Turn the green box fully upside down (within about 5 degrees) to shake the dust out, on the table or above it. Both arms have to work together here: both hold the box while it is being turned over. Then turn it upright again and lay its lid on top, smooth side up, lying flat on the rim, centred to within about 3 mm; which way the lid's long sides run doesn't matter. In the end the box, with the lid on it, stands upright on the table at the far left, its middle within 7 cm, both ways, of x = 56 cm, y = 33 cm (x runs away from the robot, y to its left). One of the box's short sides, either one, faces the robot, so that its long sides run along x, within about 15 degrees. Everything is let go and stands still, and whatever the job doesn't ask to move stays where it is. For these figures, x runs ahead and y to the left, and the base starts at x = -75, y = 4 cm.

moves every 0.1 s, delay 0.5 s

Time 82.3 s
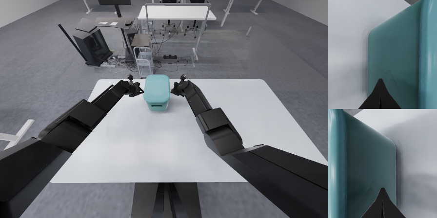C560 R513632363445572543579561499000e568595270 L465632363556572542579439500000e409577274

R496501499 L504499501
R492500500 L508499501
R490500499 L511498501
R491500499 L511497500
R490499501 L501497501
R488500501 L494496502
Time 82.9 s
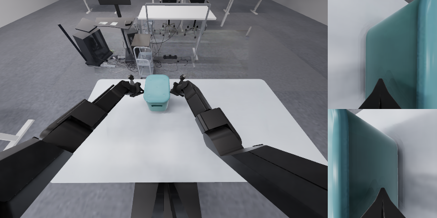C560 R513632363445572543579561499000e567595271 L465632363556572542579439500000e410578274

R476499502 L480497503
R465499502e486492513 L468497504
R454499501500497501500e480490516 L458497506
R452499500500496501500 L456498506
R454499500 L458497507
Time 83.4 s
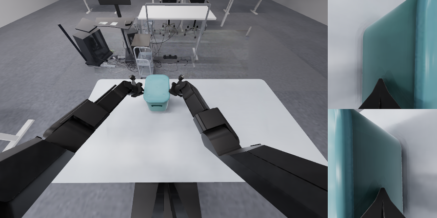C560 R510632364445572543579562498000e564595272 L468632364556572542579438500000e410578274

R456499500 L460497506
R462499500 L466497506
R467499499e486487515 L471496505
R477500499e494489513 L480496504
R485500498500497498500 L487496502
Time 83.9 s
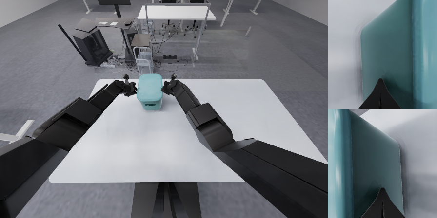C560 R494632367445571544579562498000e557591277 L453633365556572541579439499000e406574274

R492500498 L494495501
R493499497 L496495501
R494499497 L497495501
R494499497 L497495501
R494499497 L497495502
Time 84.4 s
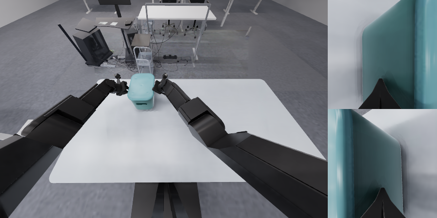C560 R483632368445572543579561499000e551587282 L441633367555573541580440500000e403571275

R494499497 L498495502
R495499498 L499495502
R495499498 L499496501
R496499499 L500496501
R498499499 L500497501
L502498501
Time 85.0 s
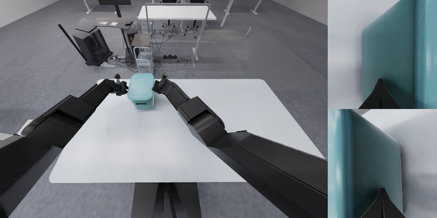C560 R482632368446572543579561499000e550587283 L441633367555572541579439500000e403571275

L502498501
L501498501
L500498501
L501498501
hold
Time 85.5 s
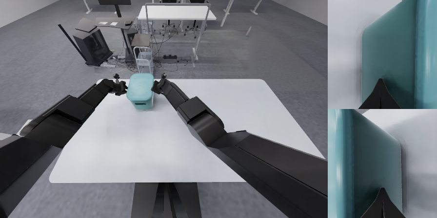C560 R481632367445572543579561499000e550587282 L440633367555572542579439501000e402570274

R505498499501500500514 L495497499500500500514
R510496497501500500507 L490495497500500500507
R522490494501500500514 L481492493501500499514
R533490490500500500508 L473490490501500500508
R540493493501501499514e538509489 L467493487500500501514
R541496495501502498508e537505492 L468498486498499502509
R531499496502501497507 L478505487497499502508
R519500496 L488507488
R513505496 L494508491
R511505498 L495508492
